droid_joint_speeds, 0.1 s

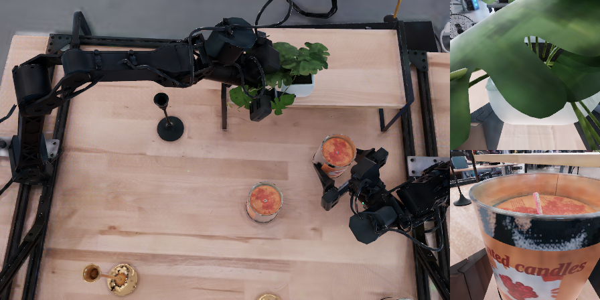R joints 31 80 8 17 72 54, 53 -223 73, 73 64 -25, 66 -75 1, 76. L joints 21 116 90 -1 14 8, 168 -108 204, 8 -89 -44, -100 -9 0, 57. Camera -263 0 999, 33 2 -94, 5 -100 0

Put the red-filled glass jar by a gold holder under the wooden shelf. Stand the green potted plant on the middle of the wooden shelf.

[-0.20, 0.09, -0.01, 0.06, 0.01, 0.11, 0.21, 0.09, 0.15, 0.23, -0.12, 0.11, 0.08, 0.44]
